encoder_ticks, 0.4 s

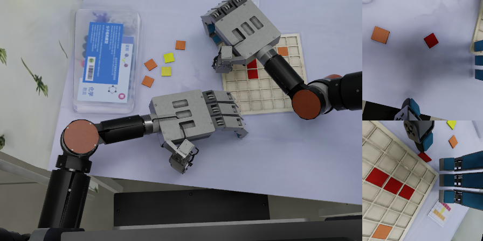R joints -38 87 141 55 -57 -60 -36, 528 -80 37, 6 0 -100, -100 2 -6, 28, tips -101 -66 136, -95 -105 132, -70 -122 129, -44 -137 125. L joints -83 -111 -76 94 -49 -66 -103, 271 -3 34, -12 15 -98, 70 -69 -19, 142, tips -105 37 147, -155 202 129, -125 219 128, -94 234 127. Camera 85 36 907, 28 -1 -96, -4 -100 0
1619,3038,3655,2678,1398,1366,1641,28,-101,-66,136,-95,-105,132,-70,-122,129,-44,-137,125,1105,780,1188,3115,1493,1300,882,142,-105,37,147,-155,202,129,-125,219,128,-94,234,127

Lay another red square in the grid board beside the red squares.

1620,3038,3657,2695,1416,1364,1627,32,-101,-66,136,-95,-105,131,-70,-122,129,-44,-137,125,1105,780,1188,3115,1493,1300,882,142,-105,37,147,-154,201,130,-125,218,128,-94,233,128
